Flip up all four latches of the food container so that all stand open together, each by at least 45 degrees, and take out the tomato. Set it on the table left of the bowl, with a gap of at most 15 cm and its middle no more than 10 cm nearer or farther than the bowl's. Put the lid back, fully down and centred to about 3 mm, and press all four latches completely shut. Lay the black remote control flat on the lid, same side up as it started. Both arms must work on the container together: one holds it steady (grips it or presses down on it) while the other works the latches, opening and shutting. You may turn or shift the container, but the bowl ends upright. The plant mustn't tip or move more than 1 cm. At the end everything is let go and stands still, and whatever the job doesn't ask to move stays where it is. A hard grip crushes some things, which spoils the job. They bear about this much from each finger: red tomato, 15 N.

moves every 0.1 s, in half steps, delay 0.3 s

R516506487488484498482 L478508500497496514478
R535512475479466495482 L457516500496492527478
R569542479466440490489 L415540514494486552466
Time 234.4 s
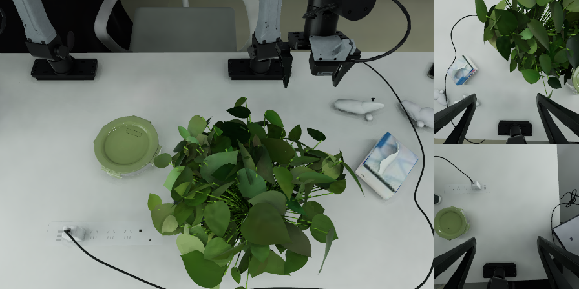C562 R371634352500589455400499499098 L551634356502589454400500495098

R595558484454418488500 L381554525495482569477
R613578497451406485500 L358566537495480581466
R620580494446398483500 L350564535493478586477
R621584491444398483500 L350564529495476590466
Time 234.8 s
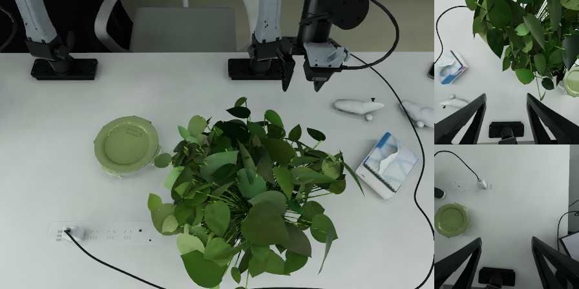C562 R376642352510587452401502484080 L544640357492589454401487491060

R622588493443398481500 L352560523495476590478
R620586498445402481500 L357556524496476589478
R614586500447406480500 L359552525496478588489
R598578503458420480500 L379546526497482574500
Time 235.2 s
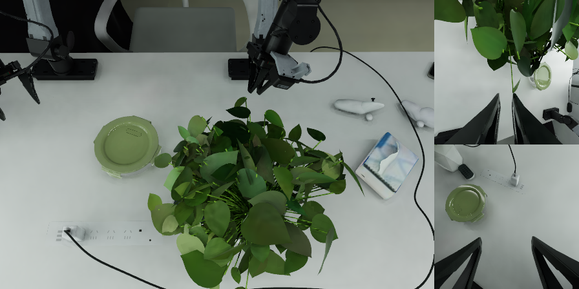C562 R392663355540578451418506443080 L522655366463581454414451483016

R584572506467432483500 L397538523497486563500
R561546508479452485500 L430526514500490543500
R543530511489468487500 L456524513499496526500
R527510509494482490500 L478504500497494514500
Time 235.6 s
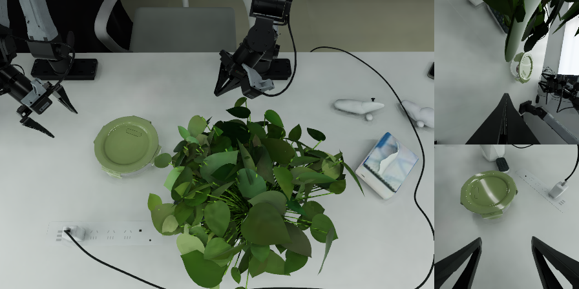C562 R407683358565567464450503414080 L501671376439564454438425477000

R518500508496488491500 L491496493497494508500
R514494509497492493500 L496490491496496506500
R513494510499492492500 L499492492497496503500
R513496512502494493500 L500494494
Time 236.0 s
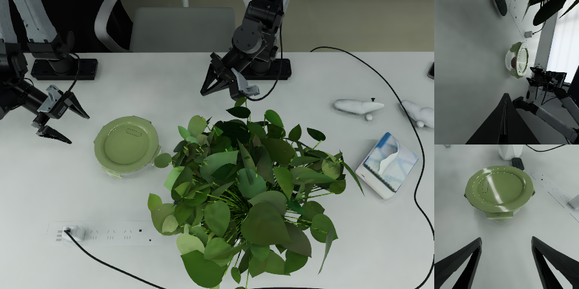C562 R412689359572564471463500407080 L493676379431557455448418476000

R513496512503494492500 L499494496
R511498511503496492500 L500496496
R507498508502496495500
R505502507
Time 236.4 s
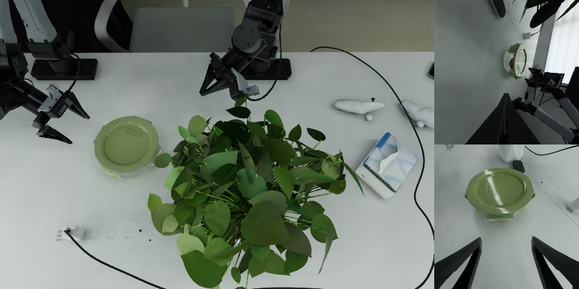C562 R412688358573562471464499407080 L493675379431555454450417476000

R501502504
hold
hold
hold
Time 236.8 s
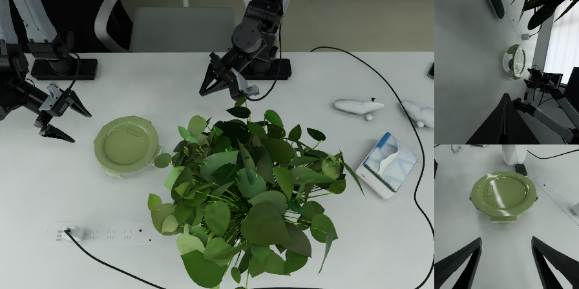C562 R414688359575560473466500406080 L493674378431555453451416476000

hold
hold
hold
hold
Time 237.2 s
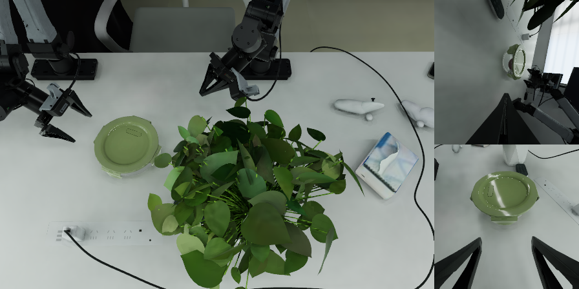C562 R414688360575560473466500406080 L493674378431555453451416476000

hold
R515504488498504501500 L473492470491496506500
R530510478496508500500 L446484439485492510500
R534514478496508501500 L429510440493496505500
R527514476496510501500 L428530449502498499500
R519510471494510502500 L454514464
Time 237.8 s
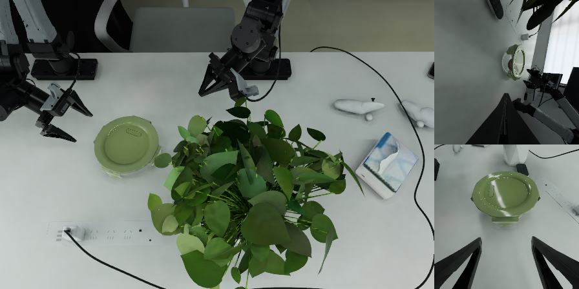C562 R415689360576560474467501406080 L491675377430554453451416477000

R517510467493510503500 L474488472491496506500
R524512467494510502500 L488466475487496510500
R533512468494508502500 L493472481490496506500
R528512474494506502494 L495480487495498504500
